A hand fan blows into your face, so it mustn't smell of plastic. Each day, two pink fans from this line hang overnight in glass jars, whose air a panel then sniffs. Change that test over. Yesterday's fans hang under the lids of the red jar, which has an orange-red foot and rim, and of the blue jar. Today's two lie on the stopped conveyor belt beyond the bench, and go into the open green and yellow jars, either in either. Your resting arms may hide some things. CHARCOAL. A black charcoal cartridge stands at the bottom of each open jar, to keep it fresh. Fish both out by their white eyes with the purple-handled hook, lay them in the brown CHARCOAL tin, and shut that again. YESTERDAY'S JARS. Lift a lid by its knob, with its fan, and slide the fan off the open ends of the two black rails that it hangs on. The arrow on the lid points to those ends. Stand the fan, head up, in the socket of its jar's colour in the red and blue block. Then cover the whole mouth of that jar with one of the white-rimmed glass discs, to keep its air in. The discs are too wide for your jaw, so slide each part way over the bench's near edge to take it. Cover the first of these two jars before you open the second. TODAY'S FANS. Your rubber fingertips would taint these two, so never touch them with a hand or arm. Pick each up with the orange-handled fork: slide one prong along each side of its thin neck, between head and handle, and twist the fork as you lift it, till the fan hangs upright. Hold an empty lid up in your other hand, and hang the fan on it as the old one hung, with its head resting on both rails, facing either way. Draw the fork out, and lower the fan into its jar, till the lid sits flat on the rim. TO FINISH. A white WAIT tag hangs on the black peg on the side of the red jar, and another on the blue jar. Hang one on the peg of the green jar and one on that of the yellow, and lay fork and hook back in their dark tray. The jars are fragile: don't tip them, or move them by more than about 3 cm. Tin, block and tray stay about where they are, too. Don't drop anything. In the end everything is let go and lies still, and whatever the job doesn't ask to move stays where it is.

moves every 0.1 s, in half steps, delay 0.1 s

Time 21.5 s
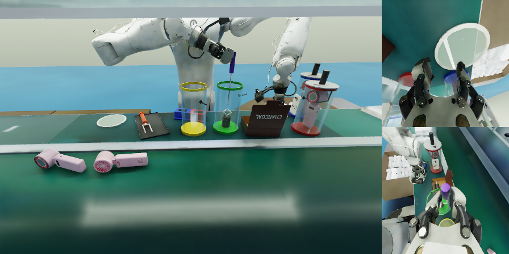C529 R540531434587543477478493403017e409523456 L615605469512599510526487596059e626471490

R496526496
R498514496
R498508498
hold
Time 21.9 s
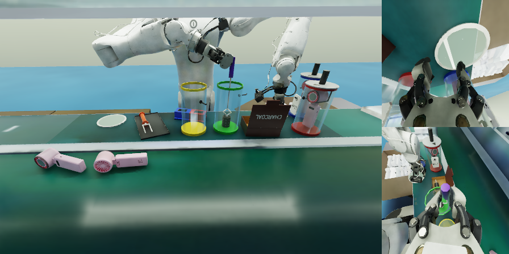C529 R539535433587543477477493403017e408525458 L615605469512599510526487596059e626471490

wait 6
R500520502500506500490
R498540502500510500490
R501546518502508500490
R506534526500506500490
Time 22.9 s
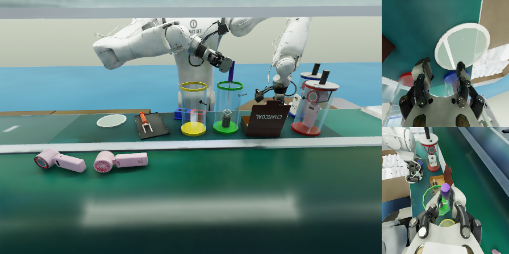C529 R539540433586543472472493404017e408527458 L615605469512599510526487596059e626471490

R510514533
R512498537
R507474524
R503458510
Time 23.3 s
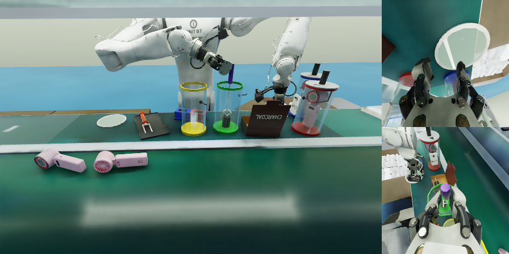C529 R541541439585544471471493405017e410528458 L615605469512599510526487596059e626471490

R502424498502500500490e515486485
R502404496e523482481
R502382492502500494490
R499376488
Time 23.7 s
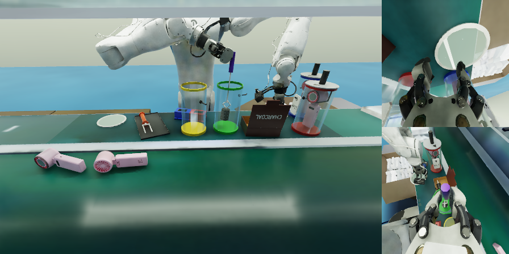C529 R540525439585544473472496404017e414524455 L615605469512599510526487596059e626471490

R499372486502502496490
R499370488504500496490
R499372488
R499372486502502498490e545446475
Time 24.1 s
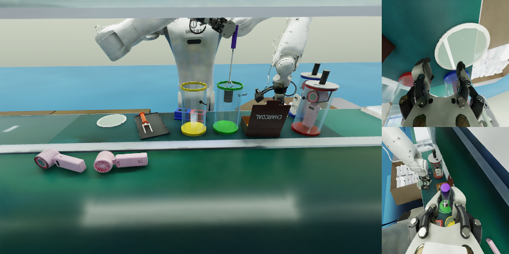C529 R540501437586544474472499404017e419514450 L615605469512599510526487596059e626471490

R501382490502502498490e545448479
R504392492504500496490
R528426492502498496490
R552450493500496498490
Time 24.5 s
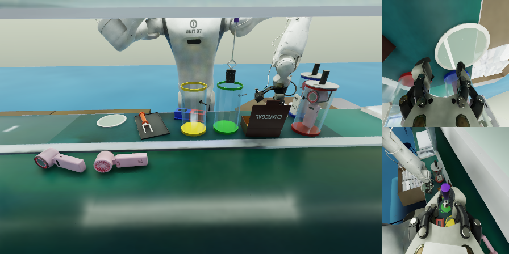C529 R541482435587543475471502404017e428505446 L615605469512599510526487596059e626471490

R578486495498492500490
R592504495496492500490
R588536497498490500490
R580554497498490500490
